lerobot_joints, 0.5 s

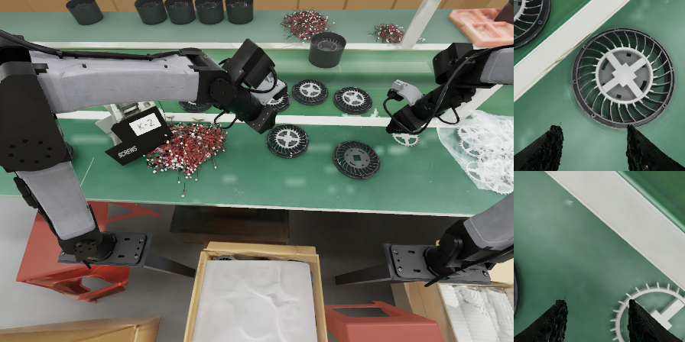R joints -3 103 69 -42 -13 -40, 374 -379 55, 24 21 -95, 63 -78 -1, 42. L joints -51 114 91 -33 -4 -6, 331 7 116, 40 -39 -83, -70 -71 0, 43. Camera -85 0 557, 50 5 -86, 5 -100 -3
{"right_j1.pos": -2.6, "right_j2.pos": 103.0, "right_j3.pos": 68.9, "right_j4.pos": -42.2, "right_j5.pos": -13.1, "right_j6.pos": -40.3, "right_grip.pos": 44, "left_j1.pos": -50.9, "left_j2.pos": 114.1, "left_j3.pos": 90.9, "left_j4.pos": -32.7, "left_j5.pos": -3.7, "left_j6.pos": -5.9, "left_grip.pos": 46}

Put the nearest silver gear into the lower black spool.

{"right_j1.pos": -11.5, "right_j2.pos": 104.3, "right_j3.pos": 69.7, "right_j4.pos": -41.8, "right_j5.pos": -18.5, "right_j6.pos": -50.7, "right_grip.pos": 45, "left_j1.pos": -52.7, "left_j2.pos": 125.0, "left_j3.pos": 99.4, "left_j4.pos": -27.2, "left_j5.pos": -1.9, "left_j6.pos": -2.3, "left_grip.pos": 45}
